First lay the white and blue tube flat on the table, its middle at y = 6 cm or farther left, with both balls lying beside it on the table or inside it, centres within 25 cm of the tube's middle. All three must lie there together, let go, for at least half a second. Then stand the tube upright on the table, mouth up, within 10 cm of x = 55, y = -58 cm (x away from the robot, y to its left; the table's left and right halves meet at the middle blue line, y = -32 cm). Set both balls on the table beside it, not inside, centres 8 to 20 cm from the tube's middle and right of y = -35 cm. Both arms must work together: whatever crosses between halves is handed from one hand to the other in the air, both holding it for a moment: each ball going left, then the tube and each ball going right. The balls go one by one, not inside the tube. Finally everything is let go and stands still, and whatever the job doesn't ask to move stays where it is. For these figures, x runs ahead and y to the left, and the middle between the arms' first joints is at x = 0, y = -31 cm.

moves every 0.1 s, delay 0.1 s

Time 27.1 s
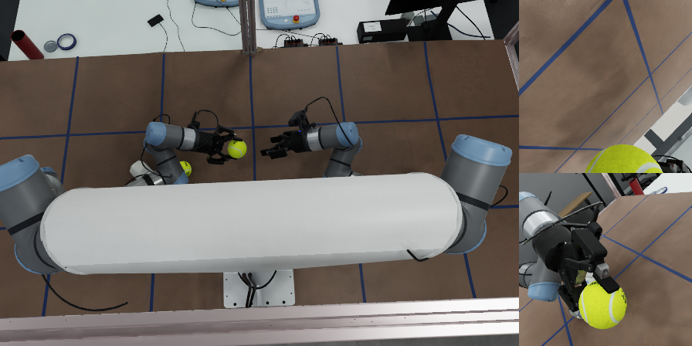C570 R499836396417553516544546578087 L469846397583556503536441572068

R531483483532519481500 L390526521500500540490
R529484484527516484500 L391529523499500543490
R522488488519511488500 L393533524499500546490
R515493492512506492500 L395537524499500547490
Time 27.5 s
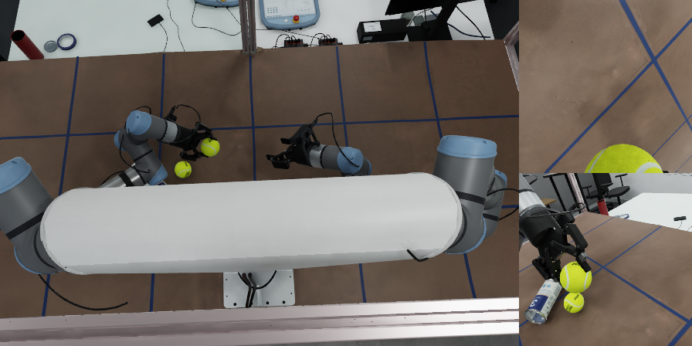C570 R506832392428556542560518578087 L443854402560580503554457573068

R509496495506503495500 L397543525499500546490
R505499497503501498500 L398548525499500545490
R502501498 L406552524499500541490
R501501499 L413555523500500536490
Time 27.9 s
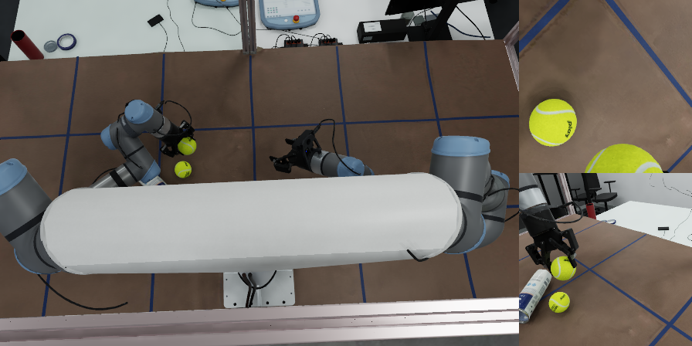C570 R508830392431555547563512577087 L422863406530595501564479574068

L427556521500501528490
L438559519500501521490
L452558515500501513490
L463556512500500508490
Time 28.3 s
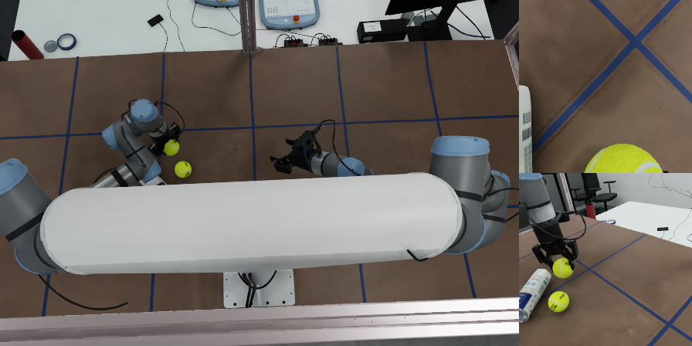C570 R508831391432555547563511577087 L403877411505600500568497573068

L475551509500500504490
L482546506
L489538504
L493531502
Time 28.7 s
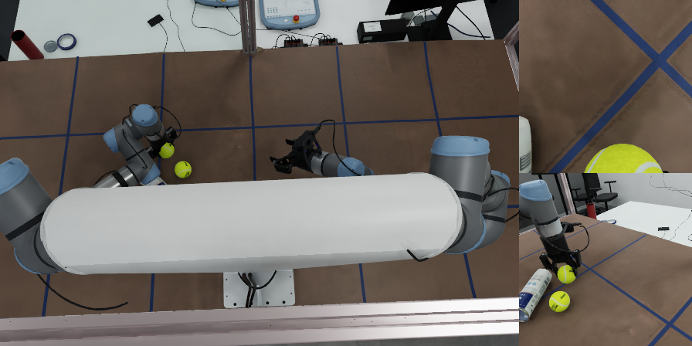C570 R508831391431555547562512577087 L395890413500600500568500573068

L496521502
L499514501
L500507501500500500520
L500503501500500500520
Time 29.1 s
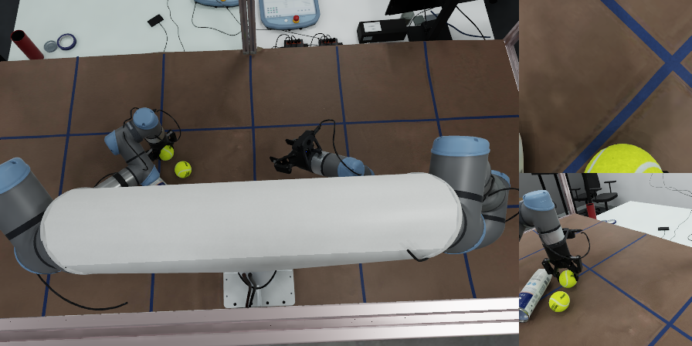C570 R508831391431555547562512577087 L394895413499600500568500573068

L501500501500500500520
L501499501500500500520
L501489501500500500519
L500480500
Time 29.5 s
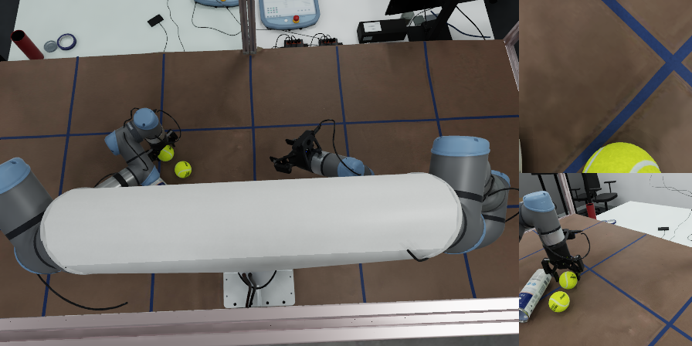C570 R508831391431555547562512577087 L394895413499600500568501573086

L497458494
L494440487
L485437466
L477439447
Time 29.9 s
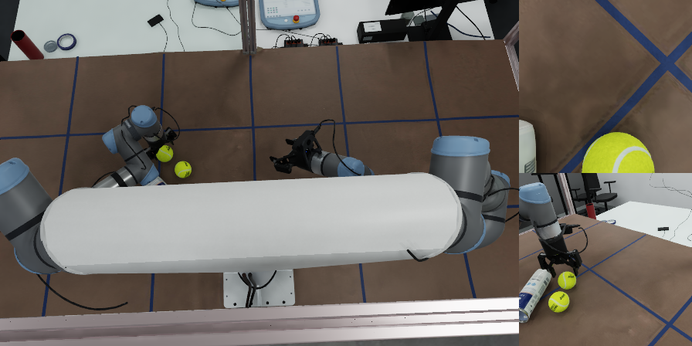C570 R508831391431555547563512577087 L394887411499600500568501573087

L471460433
L468479425
L471498429
L474511436
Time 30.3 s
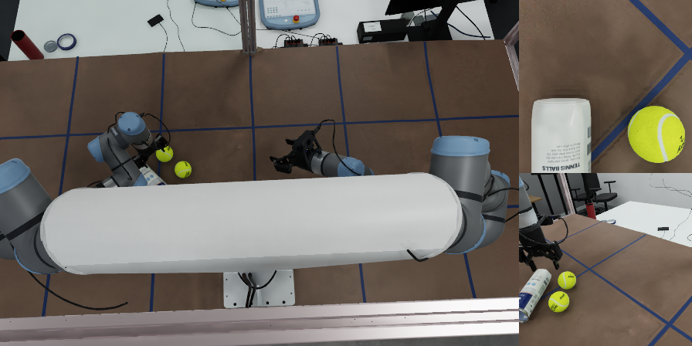C570 R508831391431555547563512577087 L387877394499600500568501573087

L480515450
L485516462
L490511476
L495507486
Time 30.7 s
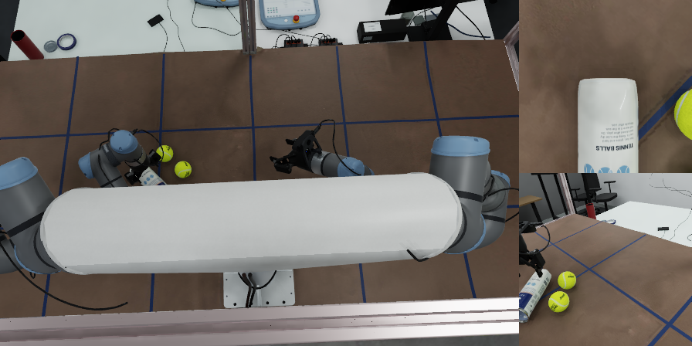C570 R508831391431555547563512577087 L383880382499600500568501573087

L497504493
L499502497
hold
hold
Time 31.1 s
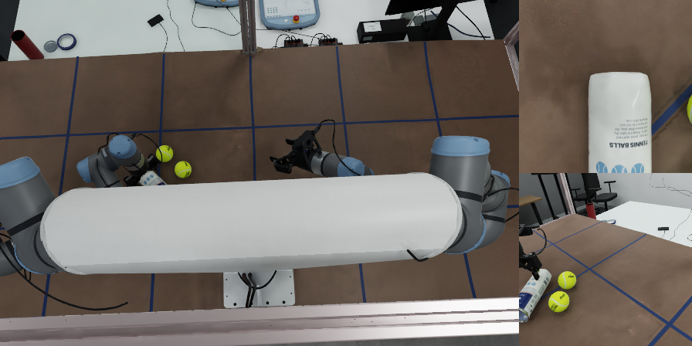C570 R508831391431555547563512577087 L382881381499600500568501573087

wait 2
L499508501
L498517502
L497529504
L496537505
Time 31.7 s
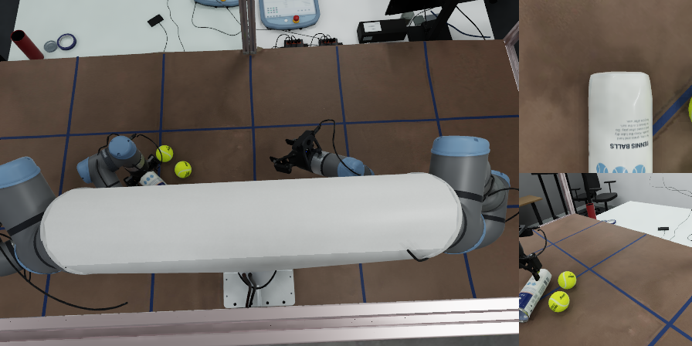C570 R508831391431555547563512577087 L382883381499600500568500573087

L497538505
L498537504
L499531503
L499526502
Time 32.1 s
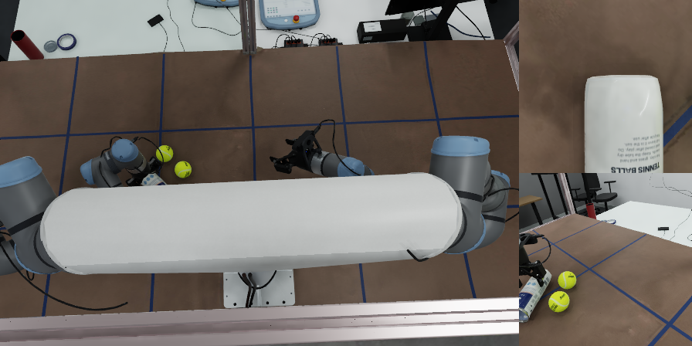C570 R508831391431555547563512577087 L381892382499600500568500573087

L500518501
L500512501
L500506500500499500460
L500502500500499500460
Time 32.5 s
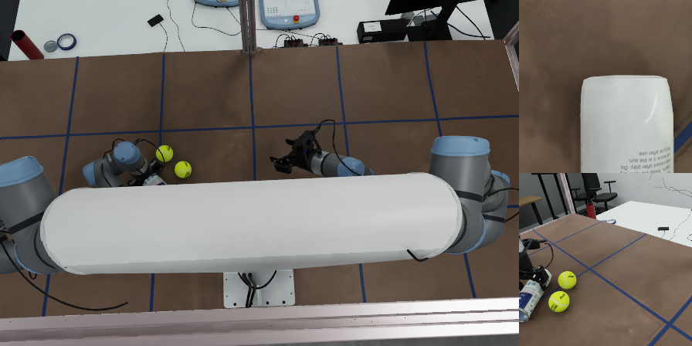C570 R508831391431555547563512577087 L381896382499600500568500573087

L500500500500499500460
hold
L500500500500500500460
L500500500500500500460
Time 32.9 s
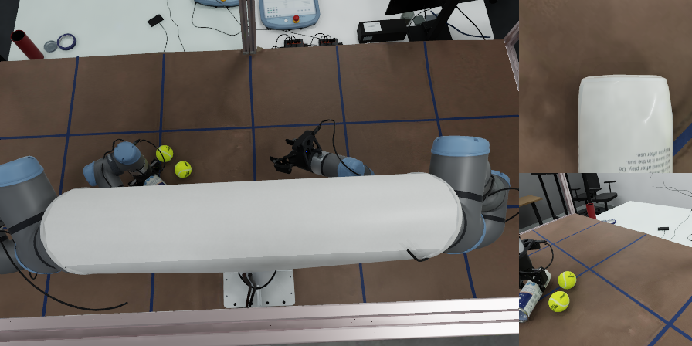C570 R508831391431555547563512577087 L381897382500600500567500574074

L500500500500500500460
L501490501500500500460
L501480501
L509459504
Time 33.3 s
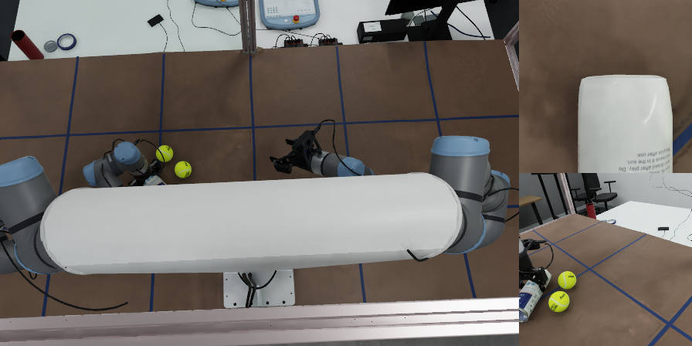C570 R508831391431555547563512577087 L381896382500600500567500574074

L516440507
L533428513
L548421518
L566425523499499495490
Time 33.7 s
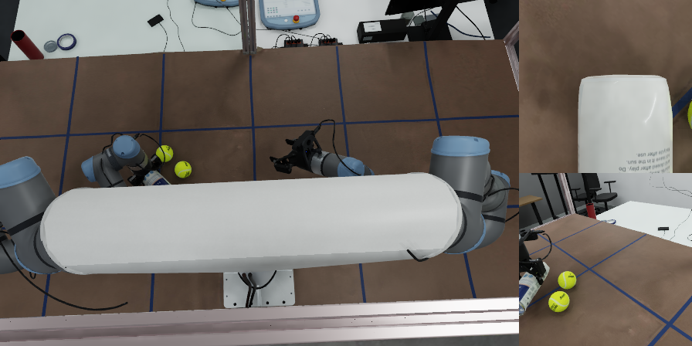C570 R508831391431555547563512577087 L386882384499600500567501574074

L578431527498497490490
L589441530497495484490
L597449532496493480490
L602458533495491475490
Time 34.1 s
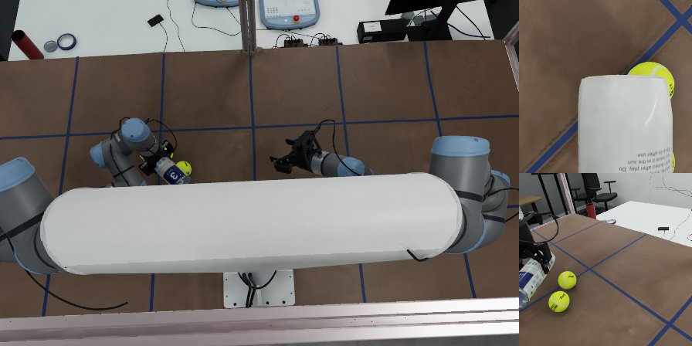C570 R508831391431555547563512577087 L405866391509600499565495576074

L605465534495490473490
L608472534495489470490
L609476534495489469490
L610481532496489469490
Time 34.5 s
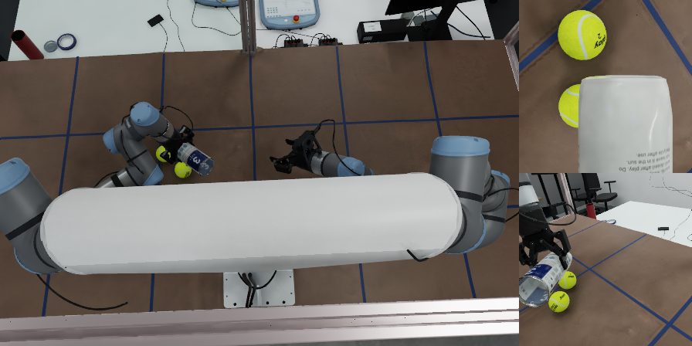C570 R508831391431555547562512577087 L430858400532595497556484581074

L610484531497489470490
L606488527497490473490
L602491523498492476490
L591494517498494481490
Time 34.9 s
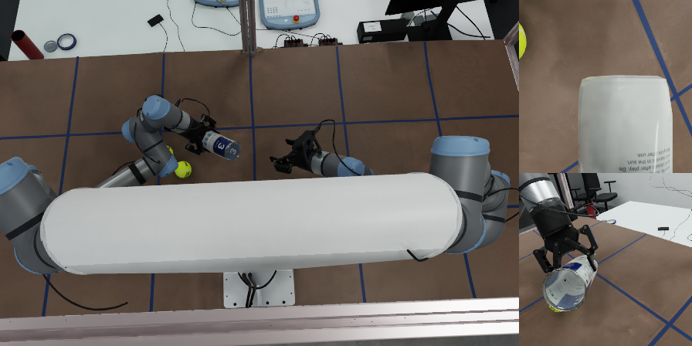C570 R508831391431555547562512577087 L456855409554584500543473586074

L580496513499495485490
L563497509499497490490
L549498505500498494490
L533499503500499497490
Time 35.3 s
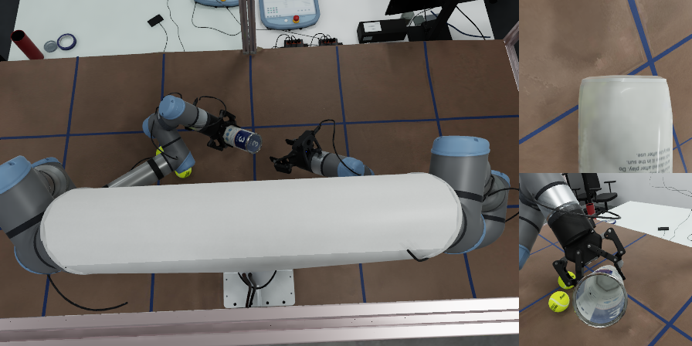C570 R508831391431555547562512577087 L474854412563578502536469588074

L520500502
L511500501
L506500501
L504500500
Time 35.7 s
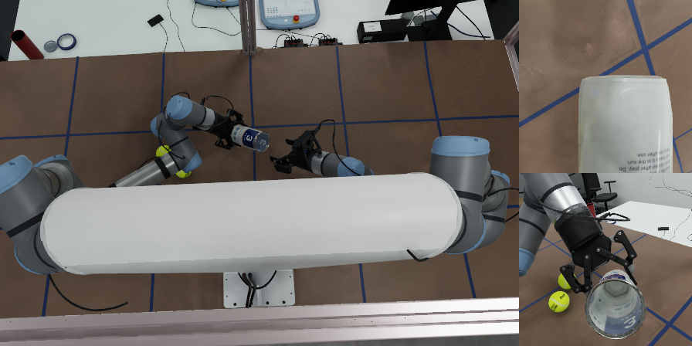C570 R508831391431555547562512577087 L478854413564577502535468588074

L502500500
hold
hold
hold
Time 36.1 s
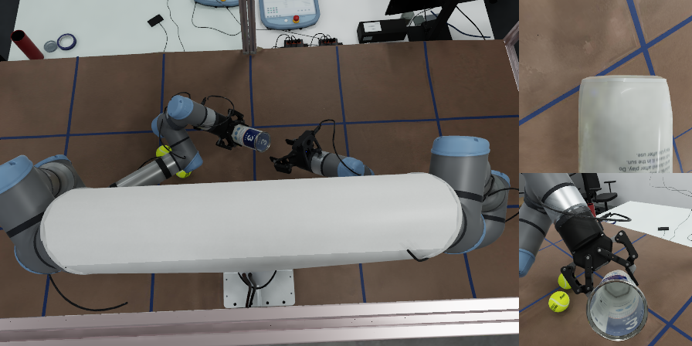C570 R508831391431555547562512577087 L479854413564577502535468588074

hold
R493504505
R486507510
R472513522
R459519532
R454524535
R453526536
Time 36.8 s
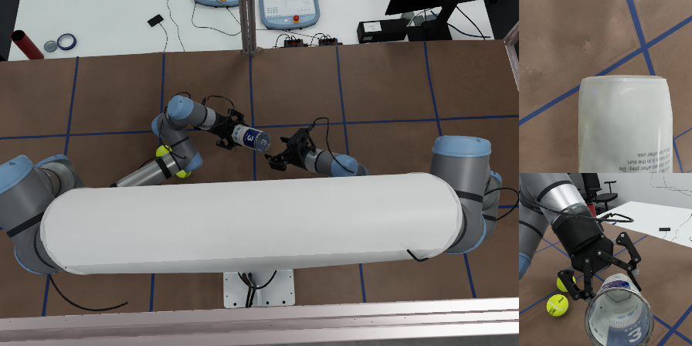C570 R501834396431555547562512577087 L479854413564577502535468588074

R461524530
R468521525
R479515517
R487510511
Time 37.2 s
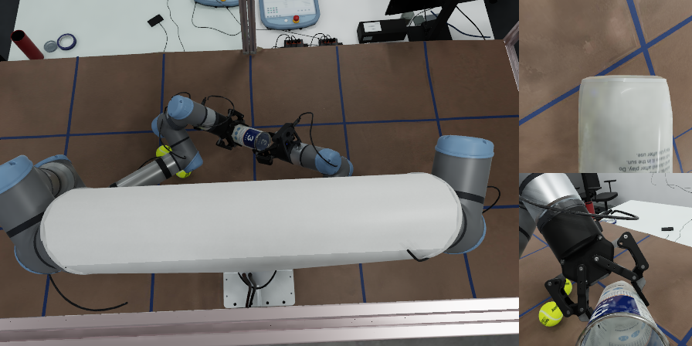C570 R492839402431555547562512577087 L479854413564577502535468588074

R493505506500500499460
R498502503500500499460
R500500501500500499460
hold
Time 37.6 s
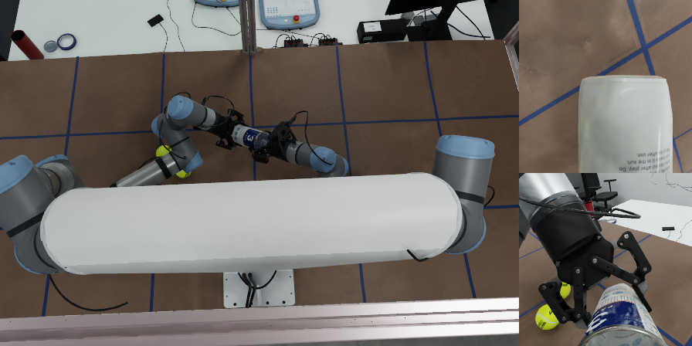C570 R489840404432556547562512577076 L479854413564577502535468588074

R502500499500500500460
R502500499500501500460
R502500499500501500460
R502499499
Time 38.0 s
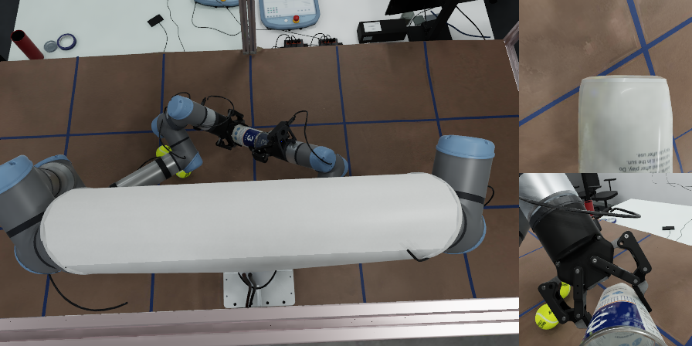C570 R489840404432556547562511577075 L479854413564577502535468588074

R502500499
R502500499
R502500499
R502500499 L501499500500500500514
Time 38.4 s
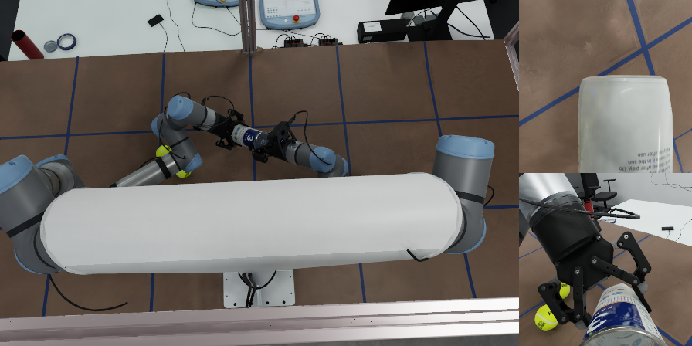C570 R489840404432556547563512577075 L479854413564577502535468588074

R502500499 L501498500500500500514
R502500499 L500498500500500500514
R502500499 L500497500500500500514
R502500499 L494491500500500499514
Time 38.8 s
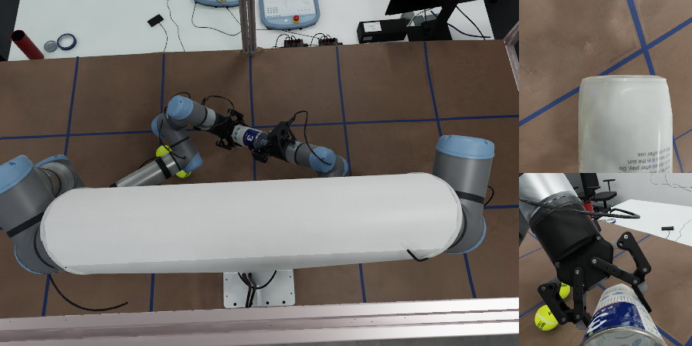C570 R489840404432556548563512577075 L479854413564577502535468588081

R502499498 L487486501
R510497499 L469478501500500501500
R519495500 L453470501
R538491508497499496490 L432473501501502507500
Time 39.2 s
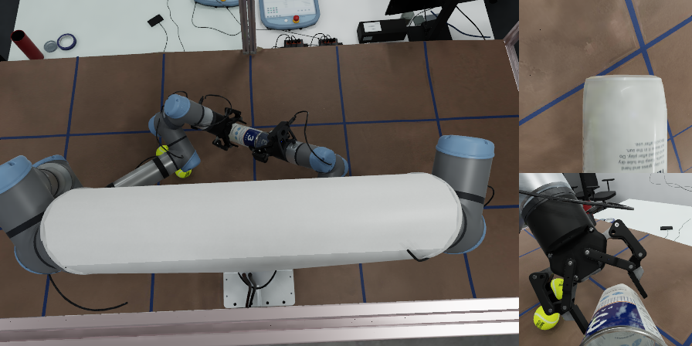C570 R490841404432556548563511577075 L476851413564577502535468588087

R556488516494499493490 L416477501502504512500
R572488527488500485490 L405490500503506518500
R583489535483500478490 L398501500503508522500
R585492540478500471490 L396515500503509526500
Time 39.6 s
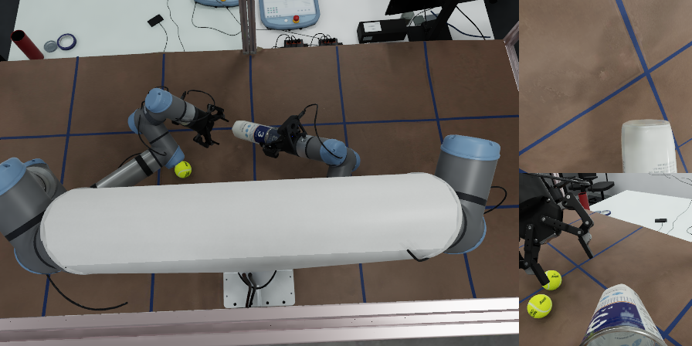C570 R501839408436562545563511577075 L457846412557582501540470586087

R585495543475500468490 L396525499503510529500
R583498544473501466490 L398535499503511530500
R580498545473501465490 L400543499504511531500
R579502547472501465490 L404551499504511531500
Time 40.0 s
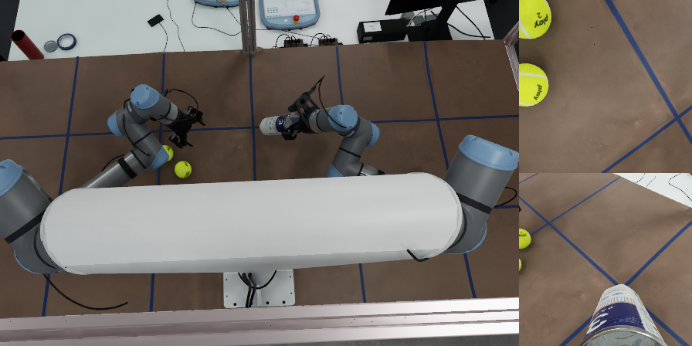C570 R521838420456584531566507575075 L433851411537593499553479582087

R579506549472501465490 L408557500504511530500
R576511550475501469490 L419561499503510526500
R574514549477501472490 L429563499502509523500
R566519546483500480490 L444560499501506517500
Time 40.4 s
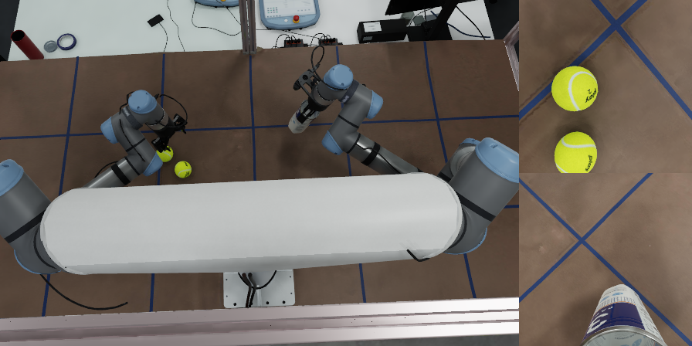C570 R540841432484598512568502574075 L411864411513599500564492577087

R559524543488500486490 L456557499501504513500
R548529536493500492490 L470548499501503508500
R540533531496500496490 L481539499501502505500
R529534523498500498490 L489527500
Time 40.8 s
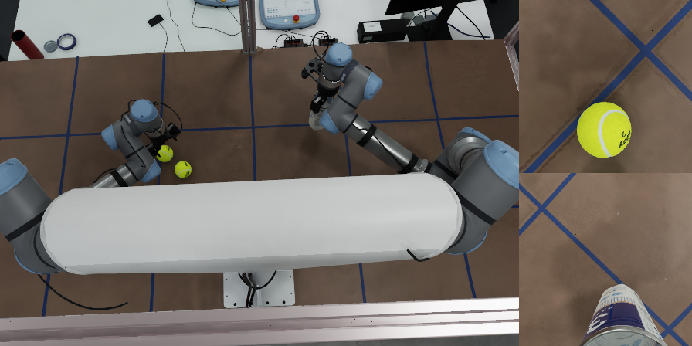C570 R555847444499600501568500573075 L399878410501600500568499574087

R521534517 L494517500
R515530511 L496510500
R509526507 L498506500
R505518504 L498504500
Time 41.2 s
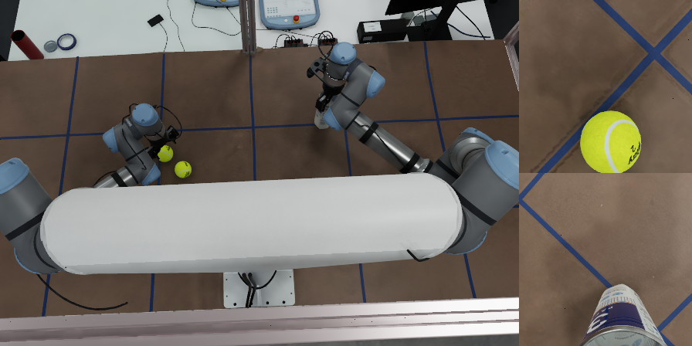C570 R560855448500600500568500574075 L398882410500600500568500573087

R502512501 L499502500
R501507501
R501504500
R501502500
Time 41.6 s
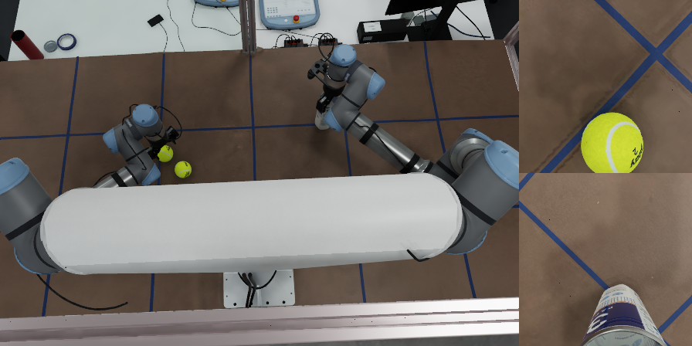C570 R560857449500600500568500574075 L398883410500600500568500573087

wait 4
R500502500 L497507501
R500503500 L493515503
R500503500500500500514 L489526504
R500502500500500500512 L486535505
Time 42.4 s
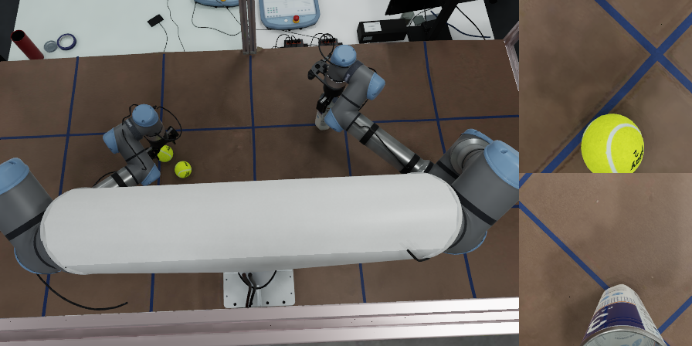C570 R560858449500600500568500574075 L397884410500600500568500573087

R500500500500500500512 L488537504
R500499500500500500512 L490537503
R500492500500500500512 L493531502
R500485500 L496526501
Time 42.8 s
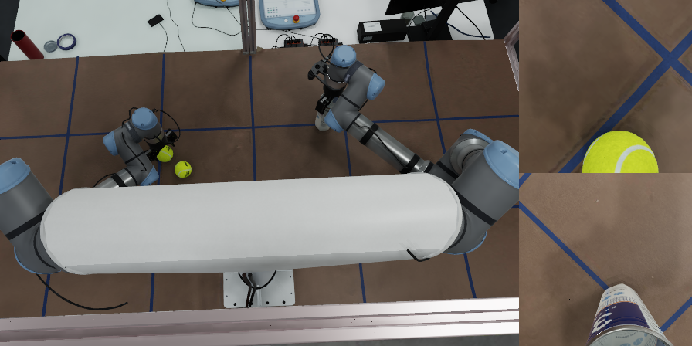C570 R560859449500600500568500574087 L394893411500600500568500573087

R500470500 L498518501
R499455501 L500512501
R498448501 L500506501500500500460
R498444501 L501502500500500500460
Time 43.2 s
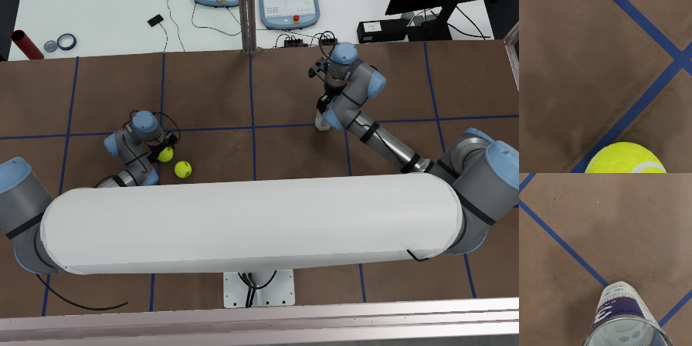C570 R561853448500600500568500573087 L393897411500600500568500573087

R499450501 L501500500500500500460
R499456501
R499468501 L500500500500500500460
R499478501 L501500500500500500460
